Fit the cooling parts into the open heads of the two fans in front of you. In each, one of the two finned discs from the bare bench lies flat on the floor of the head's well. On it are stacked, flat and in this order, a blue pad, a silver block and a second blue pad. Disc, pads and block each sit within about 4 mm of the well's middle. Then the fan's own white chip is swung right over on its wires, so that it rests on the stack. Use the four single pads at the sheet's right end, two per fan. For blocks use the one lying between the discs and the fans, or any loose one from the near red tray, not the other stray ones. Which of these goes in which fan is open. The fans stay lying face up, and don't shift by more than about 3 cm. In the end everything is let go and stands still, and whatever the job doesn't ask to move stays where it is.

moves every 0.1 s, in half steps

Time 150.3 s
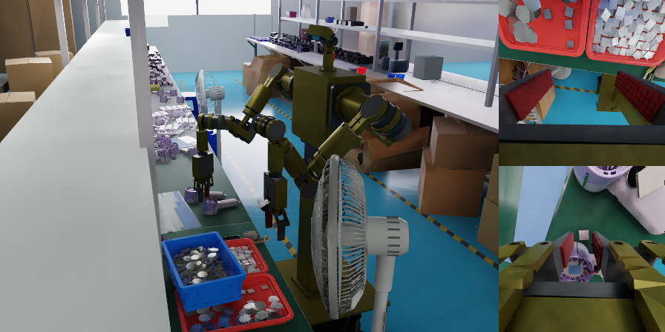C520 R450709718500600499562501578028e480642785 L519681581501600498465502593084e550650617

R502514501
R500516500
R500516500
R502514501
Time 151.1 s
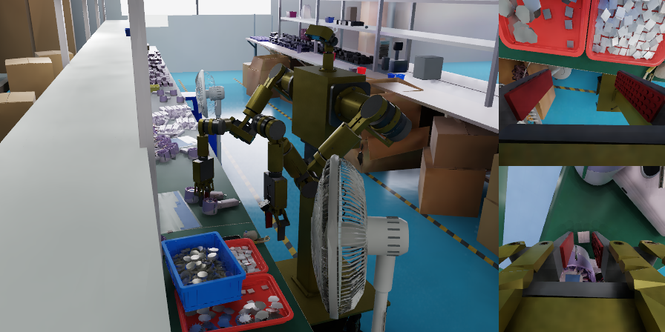C520 R450715718500600499562501579028e480643785 L519681581501600498465502593084e550650617

R500508500
R500506500
R500506500
R500506500
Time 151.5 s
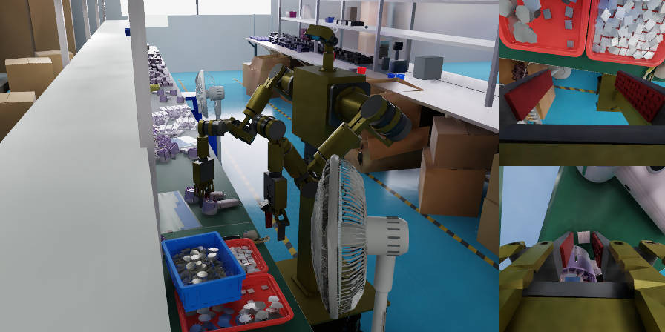C520 R450716717500600499562501578028e481643785 L519681581501600498465502593084e550650617

R499506502
R499506502
R502506501
R502506501
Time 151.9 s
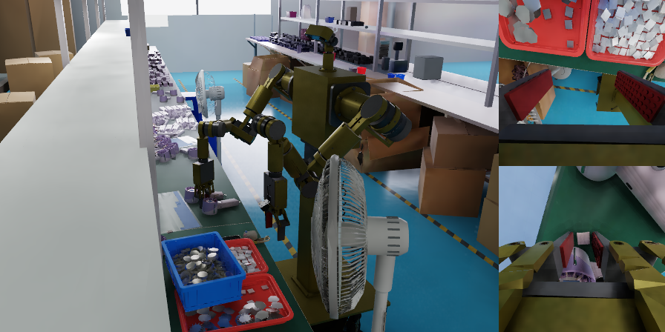C520 R451717718500600499562501578028e481644786 L519681581501600498465502593084e550650617

R500504500
R500504500
R500504500
R500506500
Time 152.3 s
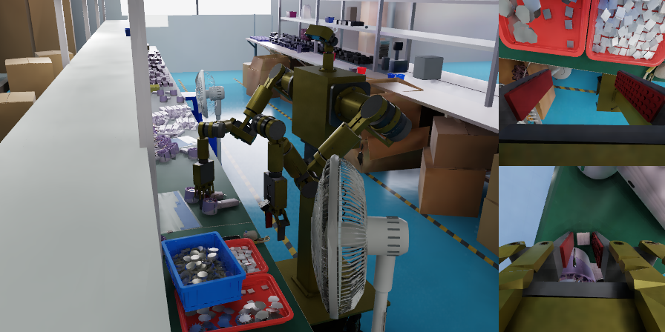C520 R450718718500600499562501578028e481644786 L519681581501600498465502593084e550650617

R499506502
R499504502
R500504500
hold
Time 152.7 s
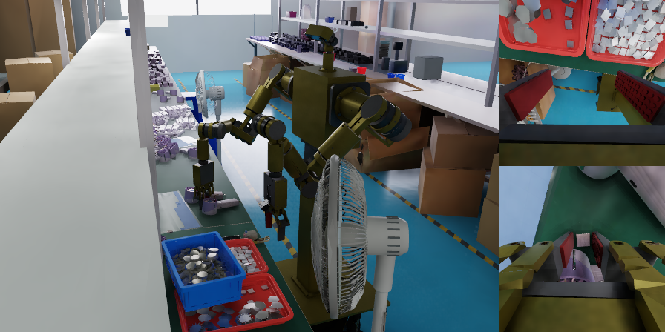C520 R450719718500600499562501578028e481644786 L519681581501600498465502593084e550650617

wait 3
R500500500500500500495
R500500500500500500495
R500500500500500500495
R501500503500500500495
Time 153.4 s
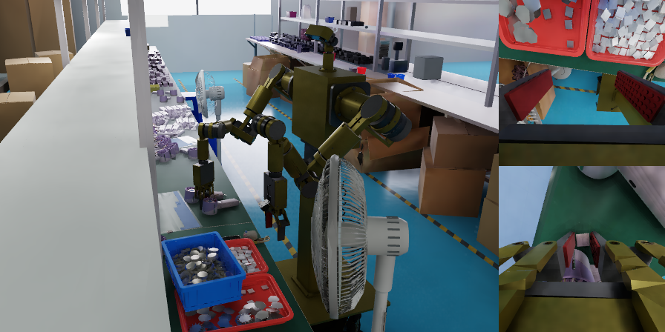C520 R450719718500600499562501578023e481644786 L519681581501600498465502593084e550650617

R501500503500500500495
R500500500500500500495
R500500500500500500495
R500500500500500500495
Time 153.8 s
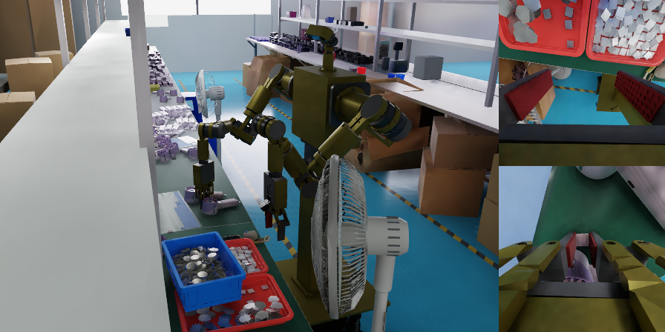C520 R451719718500600499562501578018e481644786 L519681581501600498465502593084e550650617

R500500500500500500495
R500482500500500500508
R499462502
R490436511499496502500
